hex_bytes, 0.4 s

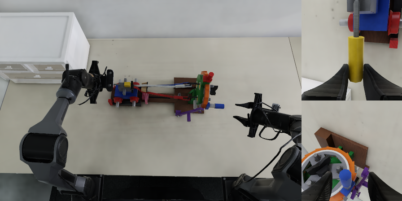R 311 858 293, -58 67 46, -12 49 -86, 41. L -241 842 415, 11 92 37, -6 37 -93, 16. Camera 989, -4 93 37, 100 4 0

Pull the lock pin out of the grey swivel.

8008008008008008009347FC8248017F180280EE79
